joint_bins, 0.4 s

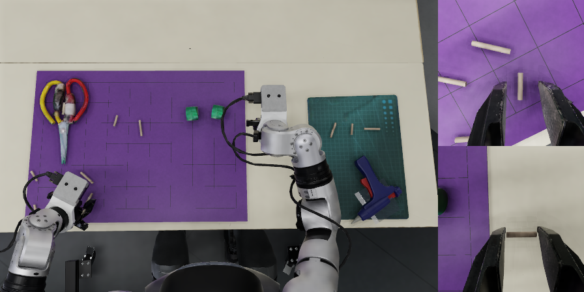R joints -54 -25 12 16 110 70 -84, 347 -120 60, 42 -1 -91, 0 -100 1, 26. L joints 20 67 21 -27 -39 60 -33, 185 277 28, 38 -19 -90, -46 -89 0, 26. Camera 149 1 864, 18 -2 -98, -1 -100 2

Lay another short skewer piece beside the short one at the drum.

131 159 143 119 100 101 128 41 128 128 128 128 128 128 128 81
